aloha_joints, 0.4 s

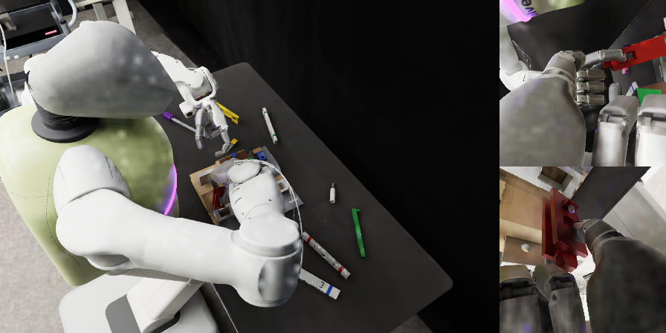R joints 106 -45 -40 114 -120 -7 24, 282 -54 126, -9 12 -99, -18 -98 -10, 22, tips -40 -77 198, -37 -106 197, -20 -74 103, 1 -77 96, 20 -84 87. L joints 68 -60 5 101 -50 39 1, 311 65 190, -70 -63 -34, 68 -43 -59, 45, tips -49 66 202, -47 120 202, -20 74 102, 0 76 96, 18 82 86. Camera 68 -598 1023, 30 52 -80, 86 -50 0
[1.189, -1.041, 0.080, 1.765, -0.864, 0.681, 0.020, 0.47, -0.049, 0.066, 0.202, -0.047, 0.120, 0.202, -0.020, 0.074, 0.102, 0.000, 0.076, 0.096, 0.018, 0.082, 0.086, 1.845, -0.781, -0.694, 1.987, -2.094, -0.127, 0.421, 0.23, -0.040, -0.077, 0.198, -0.037, -0.106, 0.197, -0.020, -0.074, 0.103, 0.001, -0.077, 0.096, 0.020, -0.084, 0.087]

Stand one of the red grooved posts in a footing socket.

[1.189, -1.041, 0.080, 1.765, -0.864, 0.681, 0.020, 0.50, -0.049, 0.066, 0.202, -0.046, 0.120, 0.202, -0.020, 0.074, 0.102, 0.000, 0.076, 0.096, 0.018, 0.082, 0.086, 1.907, -0.717, -0.763, 1.961, -2.210, -0.180, 0.455, 0.00, -0.040, -0.077, 0.198, -0.037, -0.106, 0.197, -0.020, -0.074, 0.103, 0.001, -0.077, 0.096, 0.020, -0.084, 0.087]
